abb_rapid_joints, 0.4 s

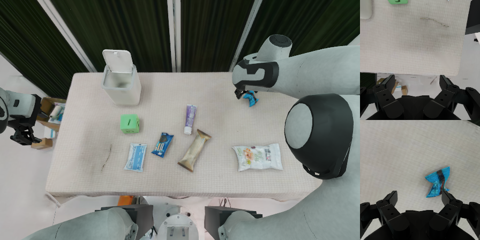R joints -8 23 3 -122 -2 145 -72, 572 -311 84, 0 -1 -100, 38 -92 0, 85. L joints 19 -20 17 -150 7 130 72, 328 491 231, 0 0 -100, -100 -7 0, 85. Camera 104 -5 870, 39 1 -92, 2 -100 0
T_ROB_R: MoveAbsJ [-8.5,22.9,2.5,-121.9,-2.0,144.7,-71.9], vmax, fine, tool0;
T_ROB_R: g_MoveTo 84.6;
T_ROB_L: MoveAbsJ [19.5,-19.9,17.1,-149.8,7.4,130.5,71.7], vmax, fine, tool0;
T_ROB_L: g_MoveTo 84.9;

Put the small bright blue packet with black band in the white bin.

T_ROB_R: MoveAbsJ [-13.0,26.7,3.1,-115.9,-2.0,142.3,-81.4], vmax, fine, tool0;
T_ROB_R: g_MoveTo 85.0;
T_ROB_L: g_MoveTo 84.8;
